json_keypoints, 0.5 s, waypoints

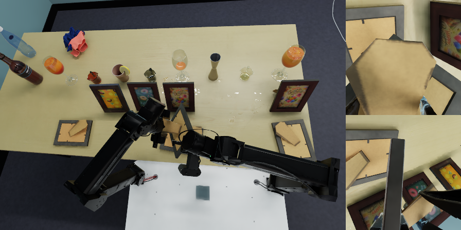R 132 74 199, 26 55 -79, 3 81 58, 13. L 204 147 177, 23 -26 -94, 95 -18 28, 56. Camera -14 11 943, 33 14 -93, 5 -99 -13
{"right": {"points": [100.8, 7.6, 294.0, 131.6, 60.7, 189.6, 132.6, 87.5, 208.8]}, "left": {"points": [176.5, 178.3, 289.4, 239.7, 140.1, 187.4, 167.4, 153.4, 166.3]}}

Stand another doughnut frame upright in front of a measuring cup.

{"right": {"points": [99.4, 6.6, 294.0, 130.6, 65.0, 193.4, 131.2, 81.2, 205.0]}, "left": {"points": [175.8, 178.2, 288.9, 250.0, 139.0, 190.0, 157.7, 156.8, 162.3]}}
